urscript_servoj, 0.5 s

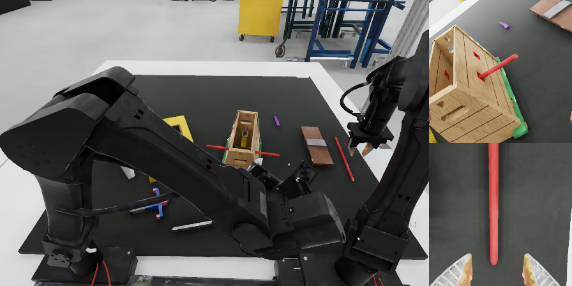R joints -21 110 79 -57 1 -18, 330 -426 81, 2 -4 -100, -9 -100 3, 31. L joints -94 108 67 -12 -72 -23, 135 -126 179, 93 -25 -26, -35 -81 -48, 90. Camera -208 -4 563, 76 3 -65, 4 -100 0
servoj([-0.3731, 1.9149, 1.3820, -0.9966, 0.0223, -0.3121]) # right
rq_move(169) # right
servoj([-1.6443, 1.8920, 1.1735, -0.2173, -1.2638, -0.4008]) # left
rq_move(1) # left

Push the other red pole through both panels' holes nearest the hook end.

servoj([-0.3898, 1.9428, 1.3292, -0.9521, -0.0112, -0.3114]) # right
rq_move(166) # right
